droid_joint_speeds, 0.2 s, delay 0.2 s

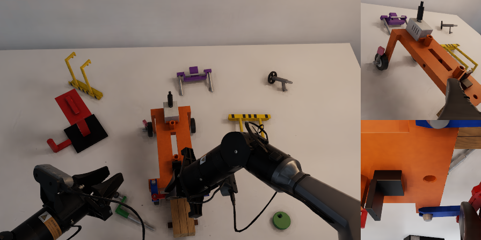R joints 38 99 -74 39 52 102, 261 36 132, -5 58 -82, -100 -7 0, 8. L joints -1 58 -22 77 -42 -80, 273 156 206, 72 -63 -29, -53 -76 37, 35. Camera 15 26 813, 54 -2 -84, -3 -100 0

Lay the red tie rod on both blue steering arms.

[-0.01, 0.01, -0.02, 0.00, 0.01, 0.01, 1.00, 0.00, 0.00, 0.00, 0.00, 0.00, 0.00, 0.65]
